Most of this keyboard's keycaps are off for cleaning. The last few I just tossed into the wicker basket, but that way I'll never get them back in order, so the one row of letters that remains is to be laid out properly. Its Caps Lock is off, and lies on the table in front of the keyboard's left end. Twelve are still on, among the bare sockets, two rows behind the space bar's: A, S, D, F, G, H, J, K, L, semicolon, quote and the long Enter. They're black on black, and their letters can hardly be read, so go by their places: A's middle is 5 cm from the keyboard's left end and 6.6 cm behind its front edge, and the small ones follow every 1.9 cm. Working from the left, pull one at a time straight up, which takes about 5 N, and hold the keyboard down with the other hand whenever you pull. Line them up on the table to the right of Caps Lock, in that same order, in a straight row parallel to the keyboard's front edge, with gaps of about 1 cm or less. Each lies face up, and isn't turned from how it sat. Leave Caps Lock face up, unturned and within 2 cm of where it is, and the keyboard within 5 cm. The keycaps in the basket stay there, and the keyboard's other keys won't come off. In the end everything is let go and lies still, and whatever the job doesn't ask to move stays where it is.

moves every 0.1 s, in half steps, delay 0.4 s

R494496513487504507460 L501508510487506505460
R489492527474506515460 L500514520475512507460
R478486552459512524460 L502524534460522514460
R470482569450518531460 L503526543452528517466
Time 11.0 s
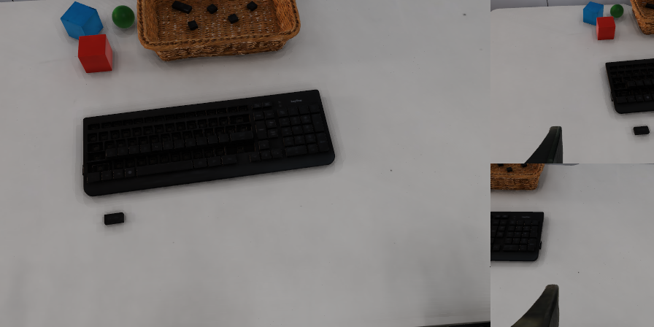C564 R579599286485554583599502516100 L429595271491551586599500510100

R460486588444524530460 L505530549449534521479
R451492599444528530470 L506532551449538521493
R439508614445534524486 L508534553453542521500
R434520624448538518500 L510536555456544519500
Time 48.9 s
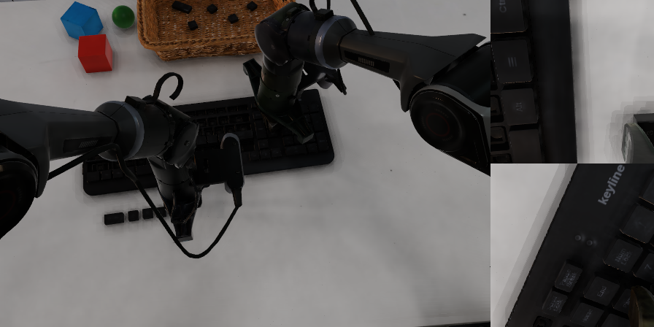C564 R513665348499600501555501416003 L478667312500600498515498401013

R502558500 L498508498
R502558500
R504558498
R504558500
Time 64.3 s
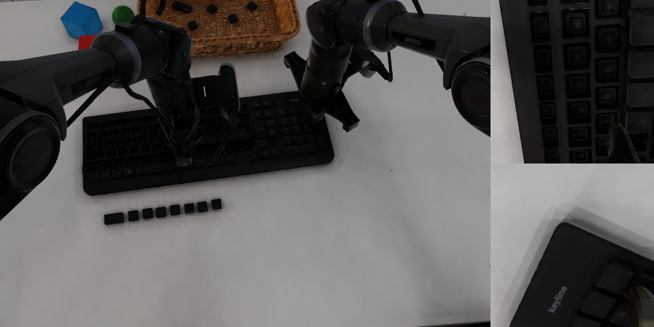C564 R530665351501600497556497417003 L476662339502600501515500401030

R500558504 L505494509
R500558504 L505494509
R500558504 L505494509
R500558504 L505494509
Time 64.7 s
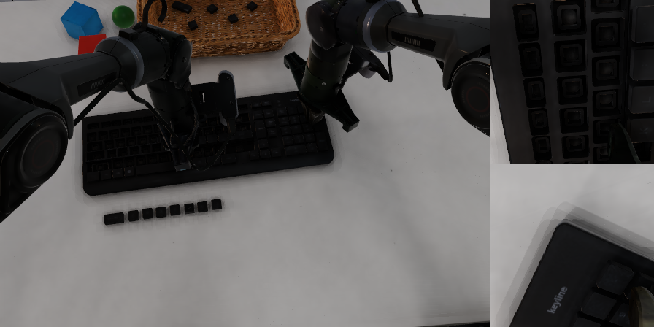C564 R530665351501600497556497417003 L476665338501600498515498401030

R500558504 L503494508
R499558506 L501496506
R500558504
R499558506
R500558504
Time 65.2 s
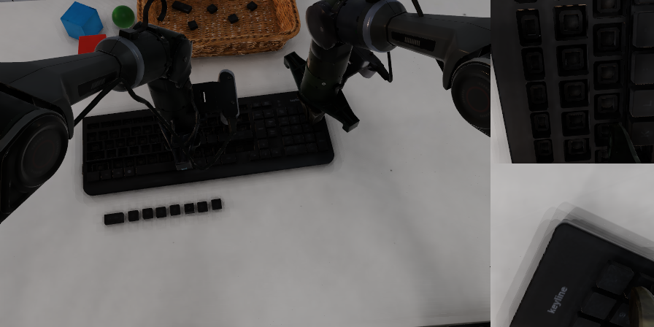C564 R530665351501600497556497417003 L477665339503600499515498401030

R500558504
R500558504 L500500500500500500469
R500558504 L500500498500500500469
R500558504 L500500500500500500484
R500558504 L500500498498500500487
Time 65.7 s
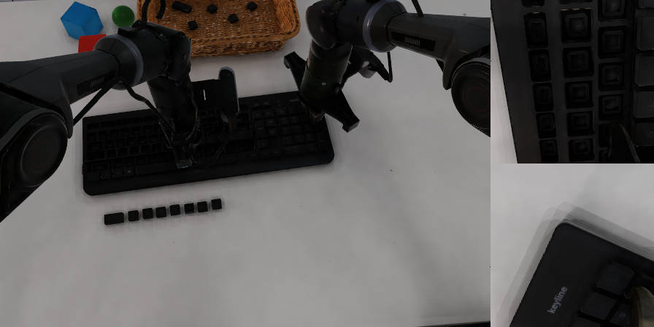C564 R530665351501600497556497417003 L477664339503600499515498401030

R499558506 L500500498500500500487
R500558504 L500500498500500500487
R500558504 L500478500
R500558504 L500456500
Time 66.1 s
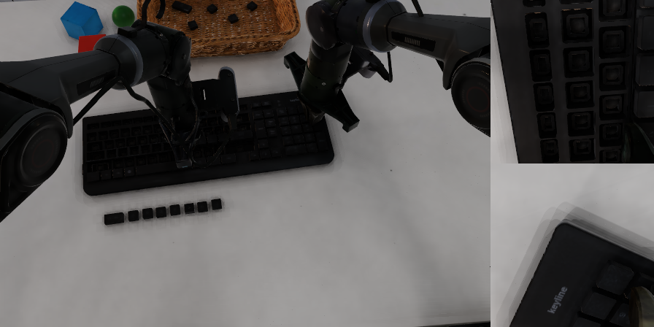C564 R530665351501600497556497417003 L477664340503600499515499401013

R500558504 L500458500
R500558504 L502462500
R500558504 L500470500
R498558504 L498486498
R500558504 L496492496
R500558504 L498492496
R498558504 L498492498
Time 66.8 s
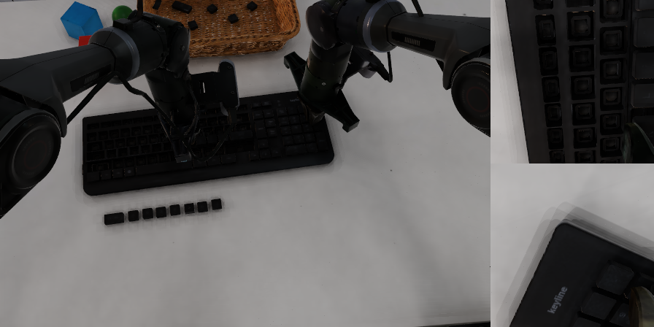C564 R530665351501600497556497417003 L477660340504600500515499401013

R498558504 L498494498
R499558506
R500558504
R500558504
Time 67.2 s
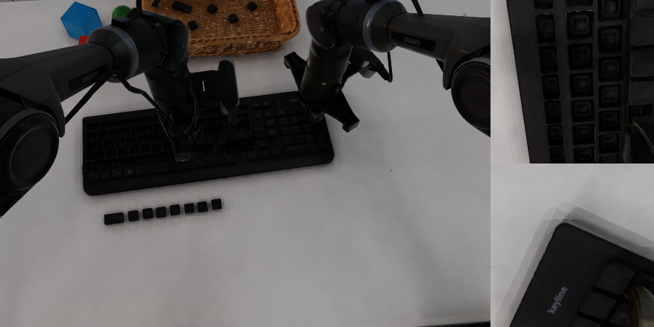C564 R530665351501600497556497417003 L477659340504600500515499401013

R500558504
R500558504
R500558504 L525500471
R500558504 L553500441
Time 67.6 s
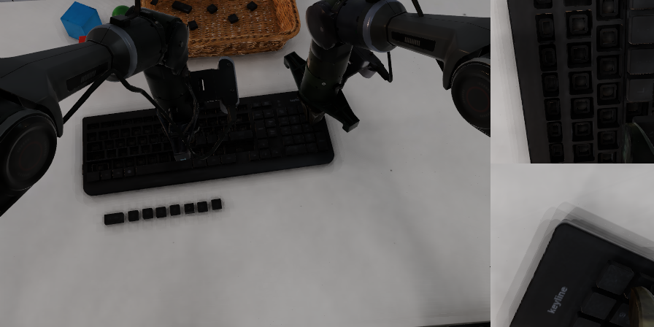C564 R530665351501600497556497417003 L477659340504600500515499401013

R500558504 L579512406
R500558504 L591522389
R500558504 L578538394
R500558504 L560546408
R500558504 L534546443
R500558504 L517540474
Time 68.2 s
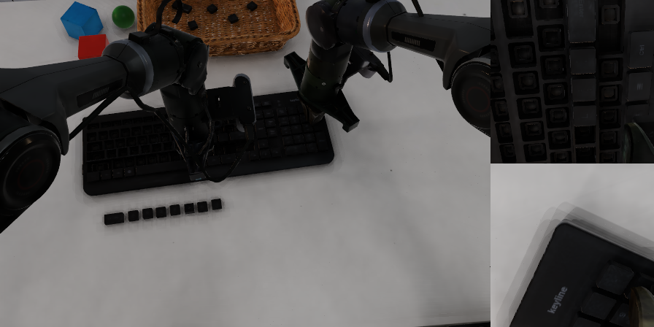C564 R530665351501600497556497417003 L484659329503600497515497401013

R500558504 L507530495
R500558504 L502528500
R500558504 L500522498
R500558504 L500518498
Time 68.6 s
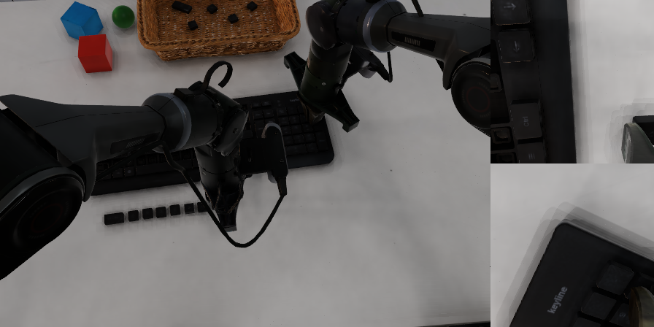C564 R530665351501600497556497417003 L494665314503600498515497401013

R500558504 L498514498
R500558504 L498514498
R500558504 L498514498
R500558504 L498514498
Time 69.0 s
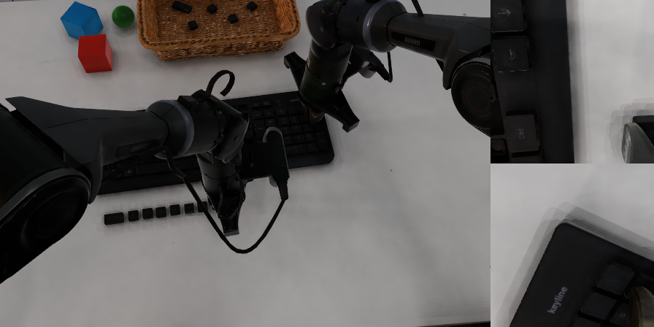C564 R530665351501600497556497417003 L494667314504600499516498401013

R500558504 L500510498
R500558504 L500506498
R500558504
R500558504
R500558504
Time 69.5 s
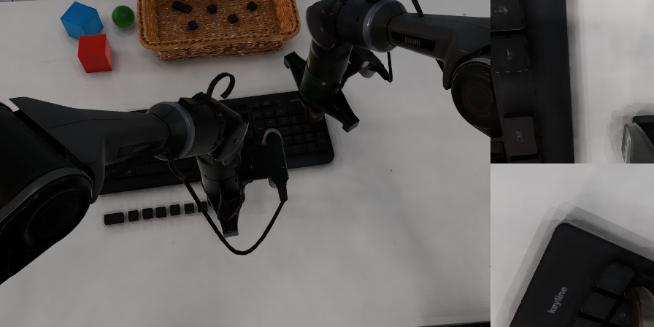C564 R530665351501600497556497417003 L494668314504600499516499401013

R500558504
R500558504 L500486504498500502518
R500558504 L497472506498500502518
R500558504 L484454532498500500514
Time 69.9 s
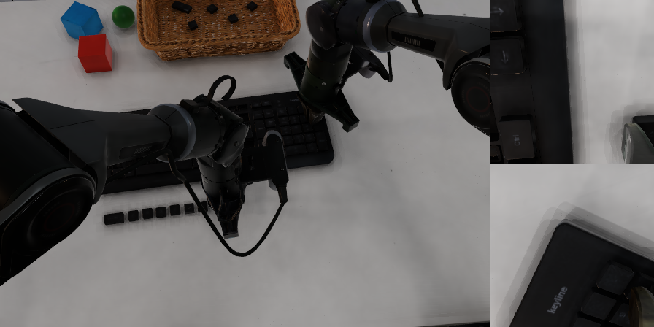C564 R530665351501600497556497417003 L494668314504600499515499401013

R500558504 L474438557
R500558504 L455440596501500494500
R500558504 L443450618503502494500
R500558504 L443474614501502494500
R500558504 L449496601497502494500
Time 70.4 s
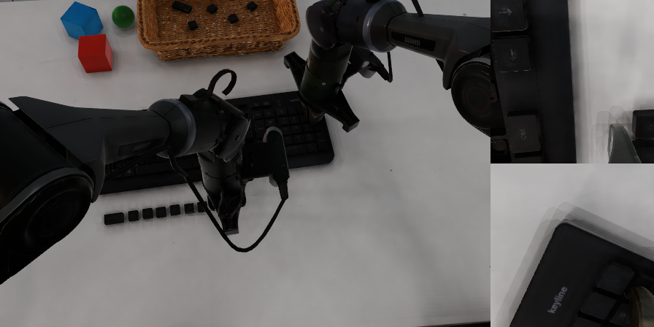C564 R530665351501600497556497417003 L493666316503600499515498401030

R500558504 L465514559494500495500
R500558504 L485522527
R500558504 L497520506
R500558504 L504514500
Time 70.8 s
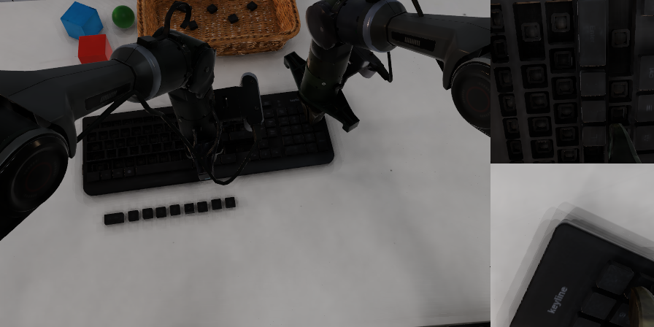C564 R530665351501600497556497417003 L485660335506600502515501401030

R500558504 L504504504
R498558504 L504498504
R500558504 L504494504
R500558504 L504494504
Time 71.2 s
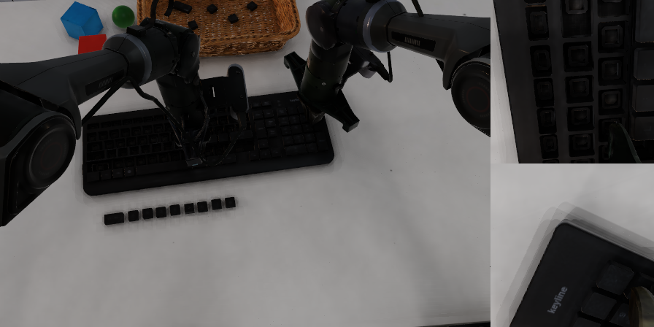C564 R530665351501600497556497417003 L481664340506600499515498401030

R500558504 L504494504
R500558504 L503494506
R500558504 L503494506
R500558504 L504494504
R500558504 L502496504
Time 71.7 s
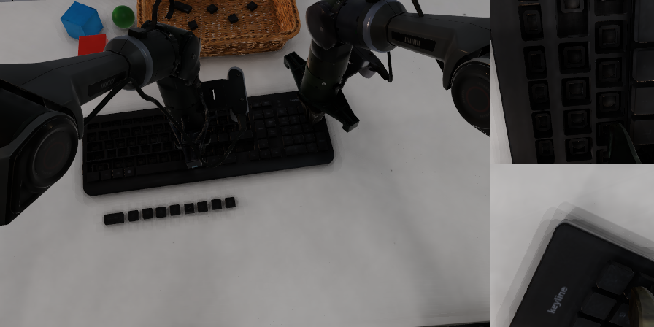C564 R530665351501600497556497417003 L481665340506600498515497401030

R500558504
R500558504
R500558504
R500558504
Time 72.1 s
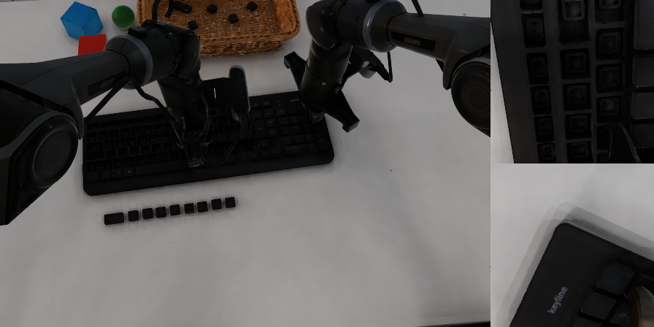C564 R530665351501600497556497417003 L482664340507600498515497401030

R500558504
R500558504 L500500498500500500470
R500558504 L500500498500500500470
R498558504 L500500500500500500484
R500558504 L498500498500500500487
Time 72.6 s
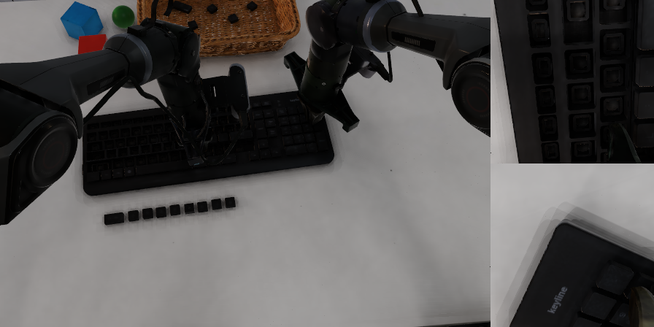C564 R530665351501600497556497417003 L482664340507600499515498401030

R500558504 L498500498500500500487
R500558504 L500500498500500500487
R500558504 L498478498
R500558504 L498456498
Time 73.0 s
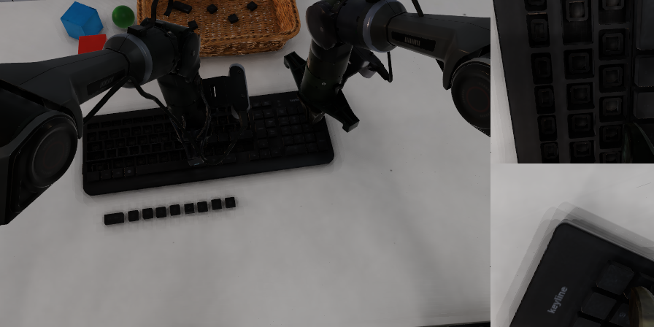C564 R530665351501600497556497417003 L482664340507600499515498401013

R500558504 L500460500
R500558504 L500464500
R500558504 L500478502
R500558504 L500490500
R500558504 L500492500
R500558504 L500492500
R500558504 L498494500
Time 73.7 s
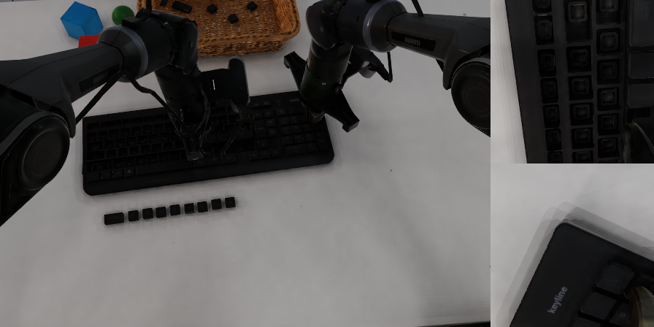C564 R530665351501600497556497417003 L482660341508600499515498401013

R500558504 L498494502
R500558504 L500496502
R500558504
R500558504
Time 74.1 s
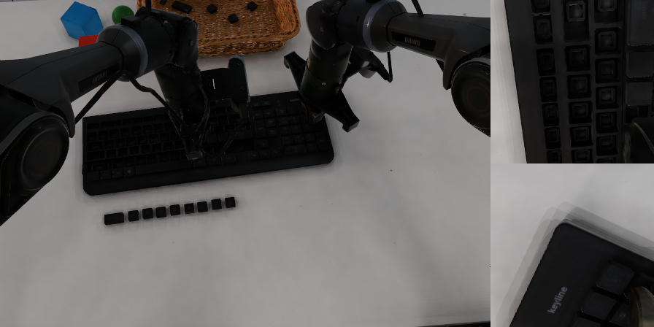C564 R530665351501600497556497417003 L482659340508600499515498401013

R500558504
R500558504
R500558504 L527500471
R500558504 L555500440
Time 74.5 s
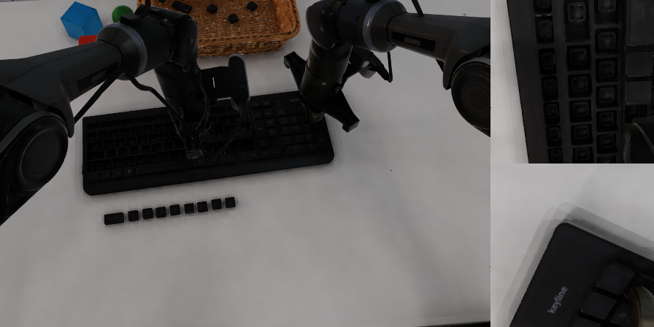C564 R530665351501600497556497417003 L482659341508600499515498401013

R500558504 L581512404
R500558504 L595524386
R500558504 L582540392
R500558504 L565548403
R500558504 L535548439
R500558504 L515542469
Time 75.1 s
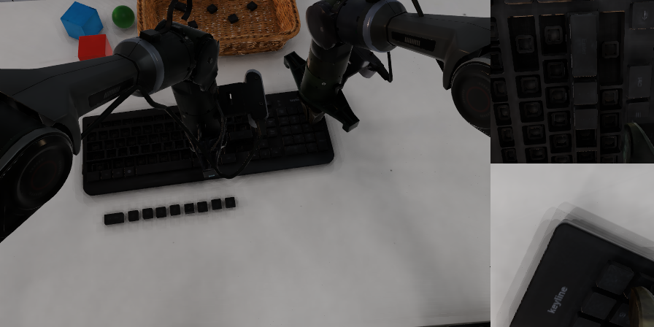C564 R530665351501600497556497417003 L490658330507600498515497401013

R500558504 L505532492
R500558504 L500528498
R500558504 L498524498
R500558504 L496520496
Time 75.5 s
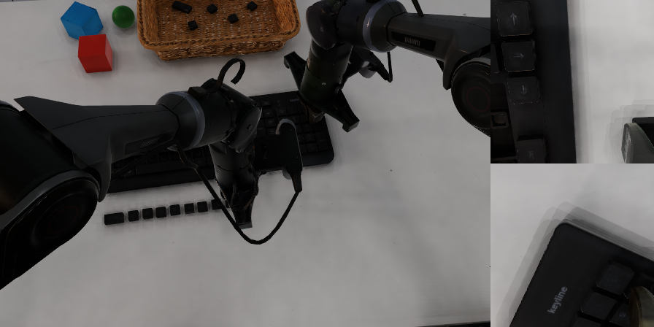C564 R530665351501600497556497417003 L500664315507600498515497401013

R500558504 L496518496
R500558504 L496516498
R500558504 L496516496
R500558504 L496516496
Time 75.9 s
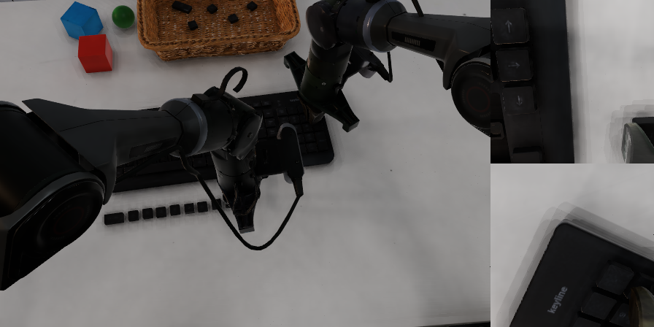C564 R530665351501600497556497417003 L500666315508600499515498401013

R500558504 L496512496
R500558504 L498508498
R500558504
R500558504
R500558504
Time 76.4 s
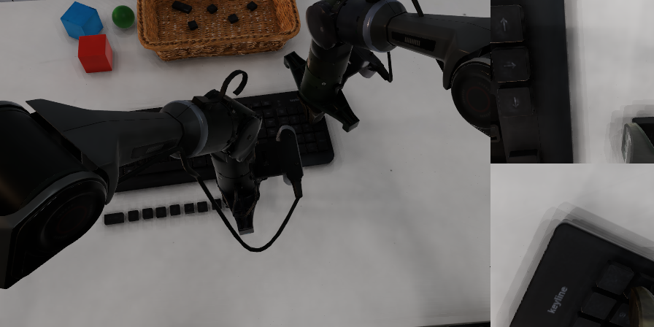C564 R530665351501600497556497417003 L500668315507600499516498401013

R500558504
R500558504 L500486502502502500518
R500558504 L497472506502502500518
R500558504 L485454531500500500514
R500558504 L472438555500500498500
R500558504 L452442591
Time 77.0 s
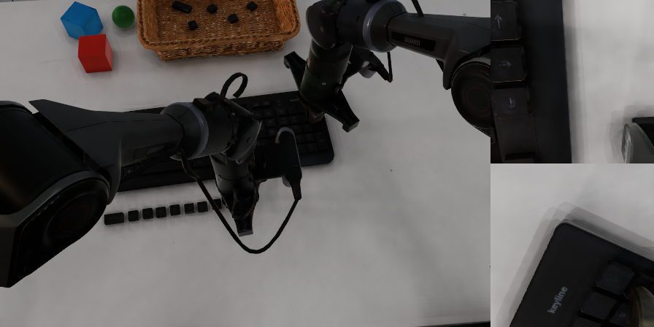C564 R530665351501600497556497417003 L500668315507600499515498401015

R500558504 L437450616501500494500
R500558504 L437474614501500494500
R500558504 L443496598499502494500
R500558504 L463516558
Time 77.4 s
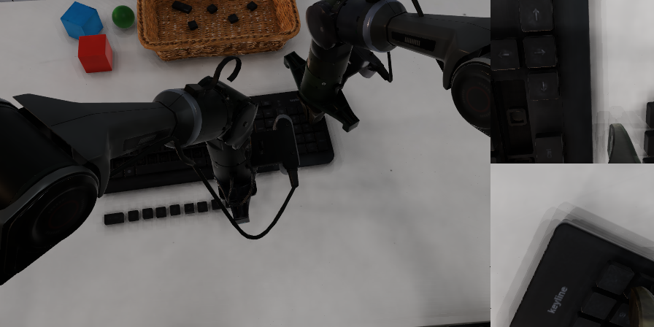C564 R530665351501600497556497417003 L498663320507600500515499401030

R500558504 L485524525494502497500
R500558504 L498520504
R500558504 L504514500
R500558504 L504504500
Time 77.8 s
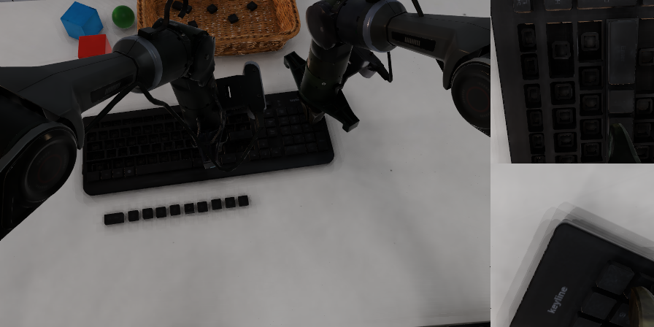C564 R530665351501600497556497417003 L487660340510599503516501401030

R500558504 L504498502
R500558504 L504494504
R500558504 L504494502
R500558504 L504494502
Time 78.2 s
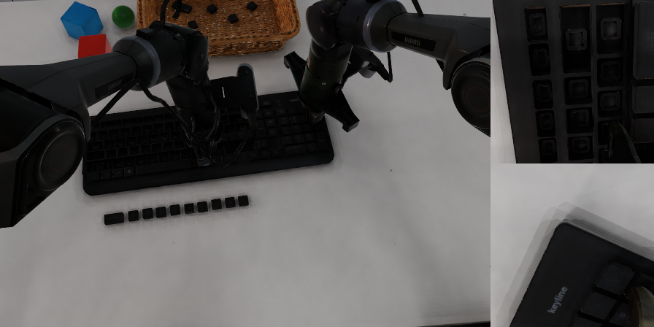C564 R530665351501600497556497417003 L486664341509600500515499401030

R500558504 L504494502
R500558504 L502494504
R500558504 L502496502
R500558504
R500558504
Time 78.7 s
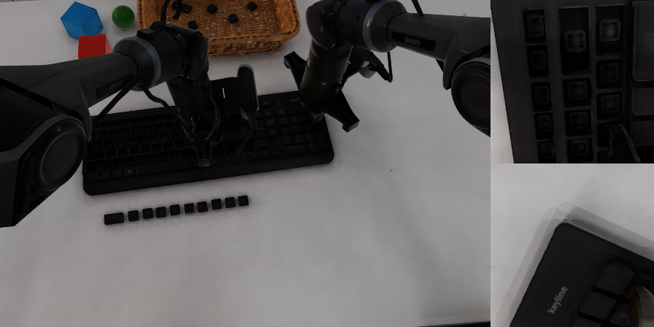C564 R530665351501600497556497417003 L486665341510600500515499401030

R500558504
R500558504 L498498498500500500469
R500558504 L498498500500500500469
R500558504 L498500500500500500484
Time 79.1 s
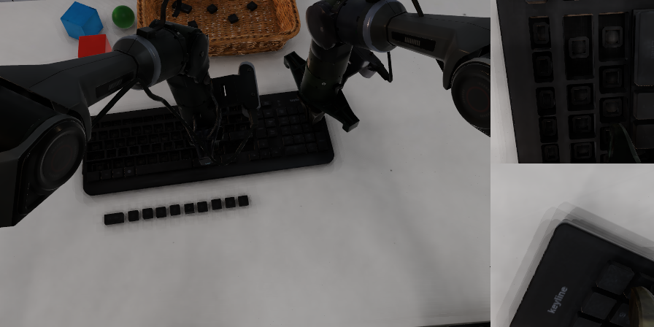C564 R530665351501600497556497417003 L487664341511599501515499401030

R500558504 L500500500500500500487
R500558504 L500500500500500500487
R500558504 L500500500500500500487
R500558504 L500478500
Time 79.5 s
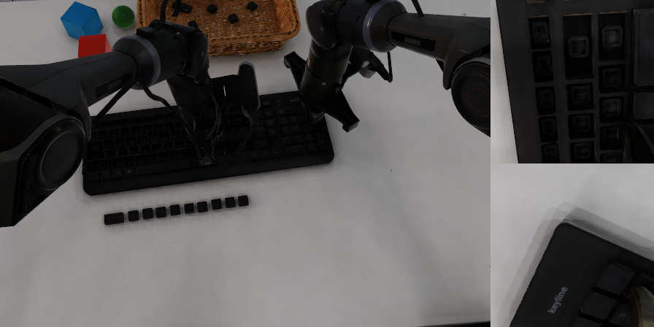C564 R530665351501600497556497417003 L486664341511599500515499401013

R500558504 L500456500
R500558504 L498458500
R500558504 L500462498
R500558504 L502476502
R500558504 L502490502
R500558504 L502494502
R500558504 L502494504
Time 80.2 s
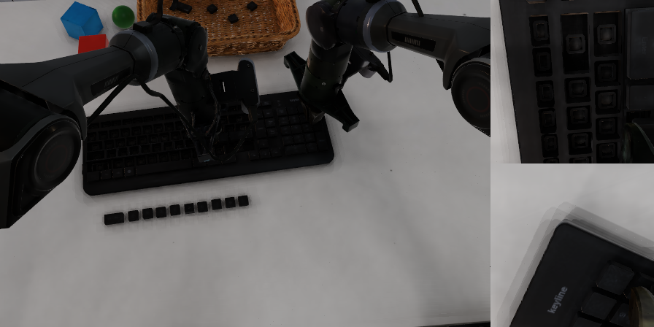C564 R530665351501600497556497417003 L486661341511599500515498401013

R500558504 L500494504
R500558504 L500494504
R500558504 L500496502
R500558504
R500558504
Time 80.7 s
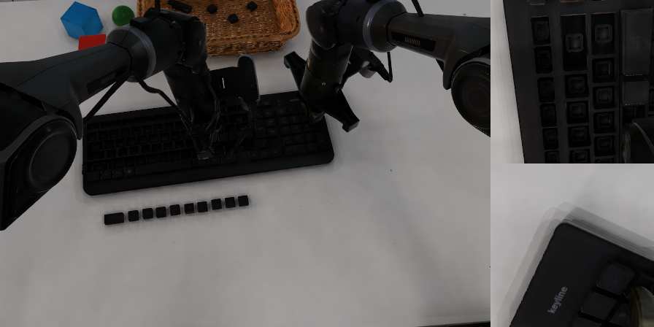C564 R530665351501600497556497417003 L486659341511599500515498401013

R500558504
R500558504 L529500471
R500558504 L559500442
R500558504 L585512405
R500558504 L599524384
R500558504 L584540391
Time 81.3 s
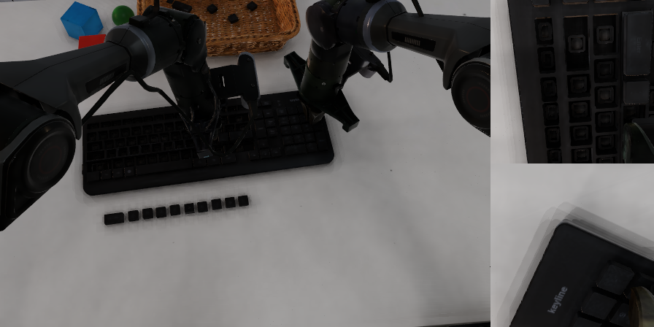C564 R530665351501600497556497417003 L487658341511599500515498401013

R500558504 L567550403
R500558504 L539548440
R500558504 L519544470
R500558504 L507534491
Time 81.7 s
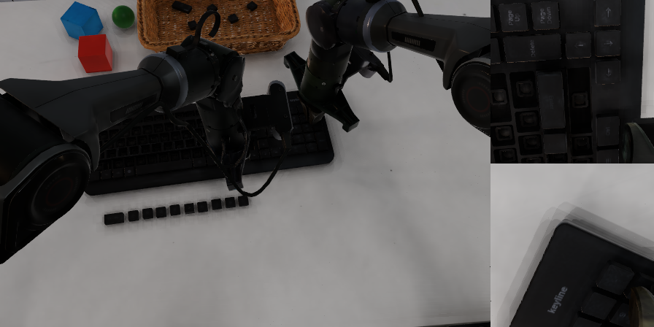C564 R530665351501600497556497417003 L499660326510599499515497401013

R500558504 L500532496
R500558504 L496526496
R500558504 L496520496
R500558504 L497516494
